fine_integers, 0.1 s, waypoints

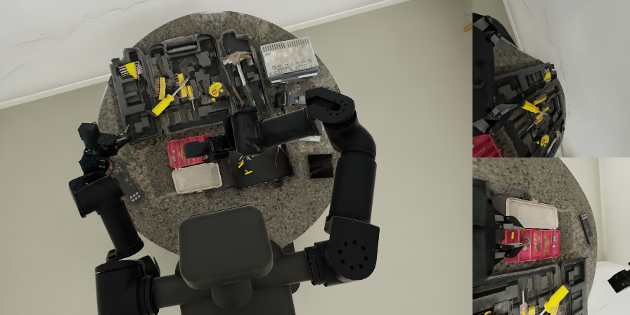R 309 43 89, -1 46 -89, 100 2 0, 31. L 460 324 144, 77 -24 -59, -28 -96 2, 107. Camera 194 -41 1270, 7 -2 -100, -18 -98 0
30912,4267,8882,-19286,-19739,-4699,3106,46031,32422,14432,26526,-3675,13474,10660

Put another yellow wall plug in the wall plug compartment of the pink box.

27511,-2043,9636,-20124,-21031,-3094,1850,46031,32422,14432,26526,-3675,13474,10660
